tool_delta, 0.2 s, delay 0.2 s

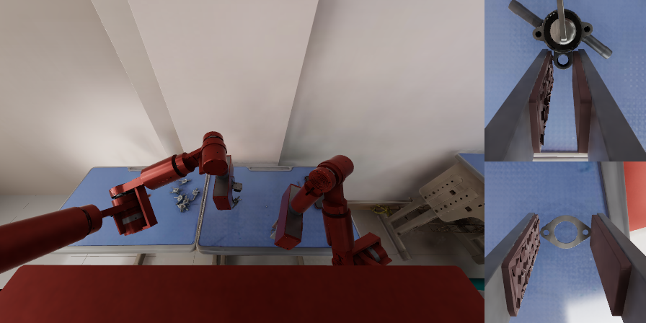R 112 579 198, -18 98 -1, -30 -7 -95, 29. L -46 570 308, 9 100 0, -1 0 -100, 11. Base. Head 0 48. Camera 637, 0 74 67, 100 0 0

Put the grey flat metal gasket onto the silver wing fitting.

R484486495497488495497 L500500500500500500489 B500500500 E500499
